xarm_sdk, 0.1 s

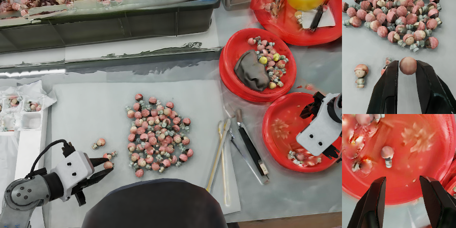R 217 -329 70, 10 2 -100, 79 61 9, 35. L 200 118 49, 27 -77 -58, -95 -32 0, 17. Camera 98 -4 675, 29 -5 -95, -17 -99 0
right.set_servo_cartesian([217.1, -329.2, 70.4, 174.9, 2.3, 127.4])
right.set_gripper_position(362)
left.set_servo_cartesian([199.6, 118.0, 48.8, -179.5, -54.5, -71.5])
left.set_gripper_position(173)

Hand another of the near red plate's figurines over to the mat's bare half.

right.set_servo_cartesian([212.9, -335.1, 62.5, 177.6, 3.3, 128.2])
right.set_gripper_position(370)
left.set_servo_cartesian([195.8, 119.3, 40.7, -180.7, -54.0, -70.9])
left.set_gripper_position(0)
